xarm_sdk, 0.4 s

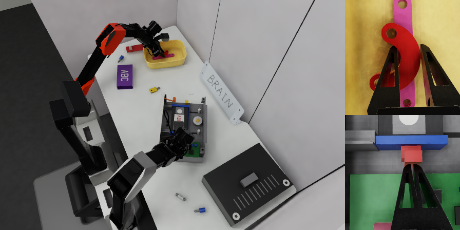R 344 -148 114, 35 61 -71, 86 -50 0, 0. L 534 417 34, 56 -17 -81, -27 -96 2, 21. Camera 107 -571 1157, 23 45 -86, 90 -45 0
right.set_servo_cartesian([344.4, -147.7, 113.7, -179.8, -44.7, 59.6])
right.set_gripper_position(0)
left.set_servo_cartesian([533.5, 416.9, 34.0, 178.6, -35.7, -14.6])
left.set_gripper_position(174)

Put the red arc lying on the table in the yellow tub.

right.set_servo_cartesian([344.7, -147.7, 114.0, -179.9, -44.7, 59.6])
left.set_servo_cartesian([532.4, 419.0, 28.9, 178.4, -35.1, -14.4])
left.set_gripper_position(0)
